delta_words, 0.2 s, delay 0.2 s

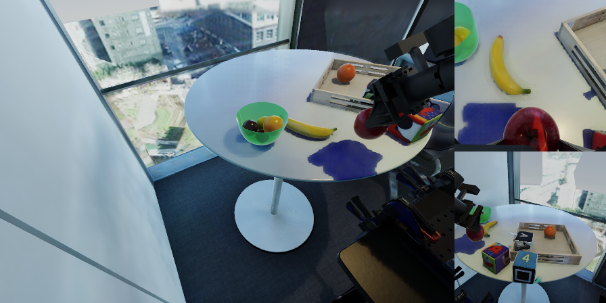R 356 339 413, -36 74 57, 84 0 54, 66. Camera 447, -6 71 70, 100 8 0

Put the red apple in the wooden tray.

R up 5 tipaway 0 close 6
